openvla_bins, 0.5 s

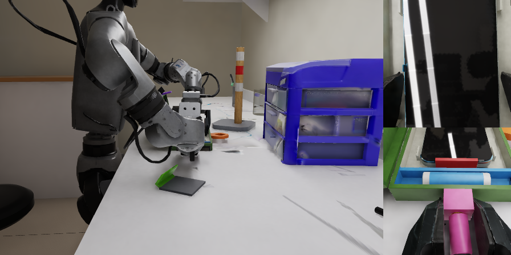R -3 49 694, 2 23 97, 100 0 -2, 22. L 0 15 822, -1 94 -33, -100 0 3, 78. Camera 208, 0 -98 -21

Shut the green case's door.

128 128 128 128 128 128 0 130 101 125 127 127 129 250
